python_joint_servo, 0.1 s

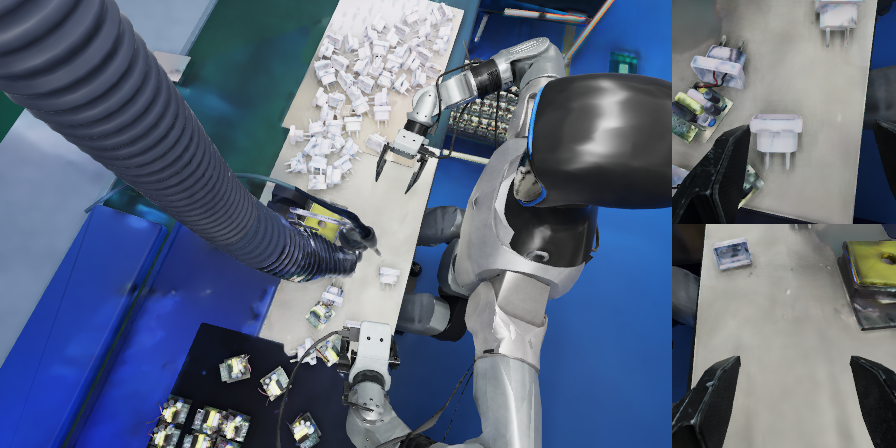R joints -1 -69 27 -20 33 -1 47, 176 -102 71, 11 83 -55, 99 -15 -2, 60. L joints -14 116 -65 -14 -45 -35 -38, 142 206 78, 11 -65 -75, -98 -17 0, 64. Camera 194 236 758, 10 -30 -95, -95 -30 0
right.servo_j([-0.017, -1.202, 0.465, -0.354, 0.575, -0.012, 0.817])
right.gripper.move(0.060)
left.servo_j([-0.236, 2.017, -1.135, -0.238, -0.786, -0.616, -0.655])
left.gripper.move(0.064)

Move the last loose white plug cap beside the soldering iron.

right.servo_j([-0.048, -1.131, 0.552, -0.462, 0.500, 0.085, 0.734])
right.gripper.move(0.062)
left.servo_j([-0.279, 1.951, -1.064, -0.110, -0.805, -0.505, -0.797])
left.gripper.move(0.065)
